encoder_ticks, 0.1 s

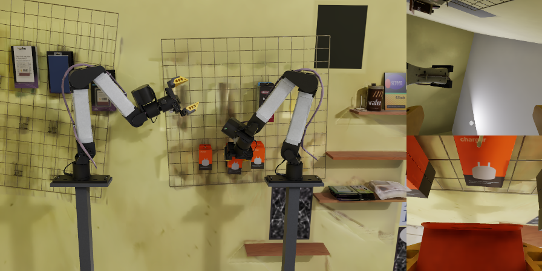R joints 68 78 23 -4 40 51, 194 -199 229, 74 13 -66, 13 -99 -6, 55. L joints -69 87 36 75 8 -113, 126 -6 517, 18 -90 40, 25 43 87, 93. Camera -1370 -4 667, 98 -4 -21, -3 -100 1
2825,2936,2305,2008,2508,2628,55,1259,3039,2453,2902,2142,760,93

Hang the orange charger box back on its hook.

2791,3049,2393,1960,2549,2661,45,1259,3039,2453,2902,2142,760,94
